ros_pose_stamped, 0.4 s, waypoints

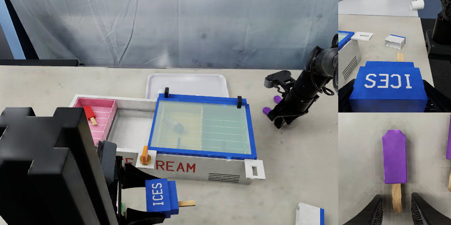R 467 -348 13, 18 11 -98, 52 -86 0, 29. L 136 -15 127, 14 -95 -27, -99 -13 -4, 63. Camera -157 -48 592, 75 2 -66, 3 -100 0
right_pose: {position: {x: 0.4672, y: -0.3483, z: 0.0129}, orientation: {x: -0.958, y: -0.267, z: -0.102, w: 0.029}}
right_gripper: {position: 0.0293}
left_pose: {position: {x: 0.1360, y: -0.0150, z: 0.1273}, orientation: {x: 0.592, y: -0.534, z: 0.463, w: 0.387}}
left_gripper: {position: 0.0631}

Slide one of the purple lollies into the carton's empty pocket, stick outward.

right_pose: {position: {x: 0.4672, y: -0.3483, z: 0.0329}, orientation: {x: -0.957, y: -0.271, z: -0.100, w: 0.025}}
right_gripper: {position: 0.0000}
left_pose: {position: {x: 0.1364, y: -0.0145, z: 0.1275}, orientation: {x: 0.592, y: -0.532, z: 0.466, w: 0.387}}
left_gripper: {position: 0.0228}
